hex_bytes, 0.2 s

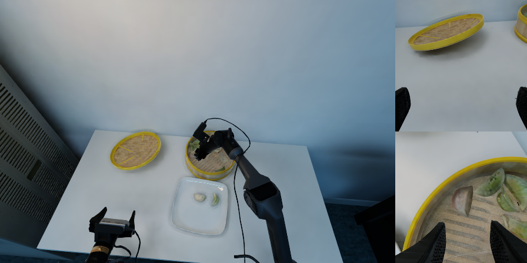R 34 829 546, -40 88 27, 52 -3 85, 42. L -263 788 243, 7 34 94, 99 6 -10, 99. Camera 934, 3 78 63, 100 -3 0

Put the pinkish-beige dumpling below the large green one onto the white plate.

8037FD82D80080080094B800800800800800800000
